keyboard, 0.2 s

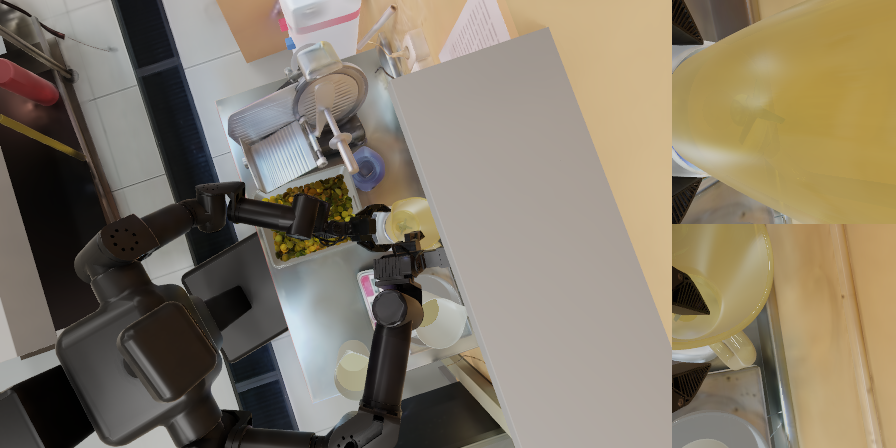R 235 995 -11, 42 89 18, 20 10 -97, 42. L 190 1175 47, 86 51 4, 5 0 -100, 103. Camera 1362, 0 100 5, 100 0 0

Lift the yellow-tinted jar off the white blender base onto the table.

R> r1 s1 L> r1
